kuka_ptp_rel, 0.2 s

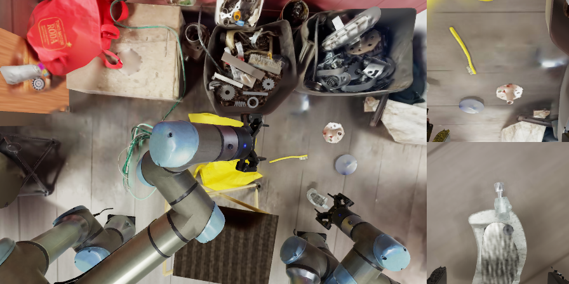R joints 62 -124 148 -115 -89 -83, 259 -451 95, 1 2 -100, -82 57 0, 80. L joints 41 -66 75 -135 -117 33, 520 -111 351, 0 -68 -73, 100 0 0, 87. Camera 560 18 864, -10 3 -99, 8 -100 -3

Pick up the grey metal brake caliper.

R: PTP_REL {A1 1.85, A2 2.11, A3 0.65, A4 -2.46, A5 -2.86, A6 0.71}
L: GRIP(87.2)
